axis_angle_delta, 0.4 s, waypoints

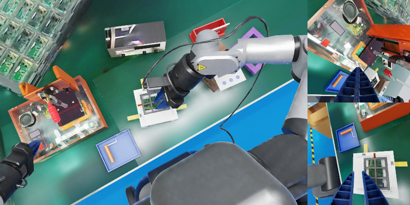R 289 -76 195, -9 60 -79, 92 -25 -30, 17. L 368 342 216, 45 -43 -79, 60 -51 62, 0. Camera 179 2 1071, 14 -8 -99, -49 -87 0

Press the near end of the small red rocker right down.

right position: -2.3 -8.4 2.2; rotation: 0.54 0.59 -0.60 28.0; gripper: 2.6
left position: -0.4 4.1 -7.3; rotation: 0.56 0.57 0.60 14.0
